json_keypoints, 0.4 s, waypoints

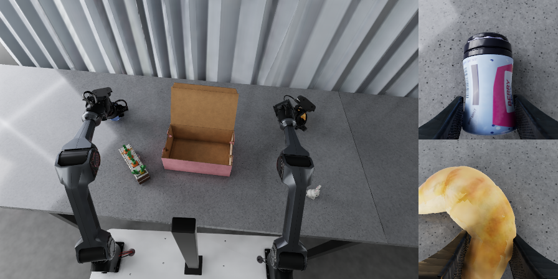R 572 -436 18, 38 -54 -75, -82 -57 0, 36. L 556 394 32, 50 17 -85, 33 -94 0, 47. Camera -100 -31 834, 56 -1 -83, 3 -100 3
{"right": {"points": [526.9, -371.4, 108.0, 595.1, -420.2, 17.7, 549.2, -452.2, 17.7]}, "left": {"points": [496.1, 373.4, 133.7, 566.7, 362.5, 31.6, 544.7, 425.3, 31.5]}}

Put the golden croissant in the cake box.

{"right": {"points": [526.1, -371.0, 124.6, 592.0, -421.1, 34.2, 550.4, -450.1, 34.1]}, "left": {"points": [494.9, 373.8, 152.4, 564.5, 365.3, 50.2, 544.1, 423.6, 50.1]}}
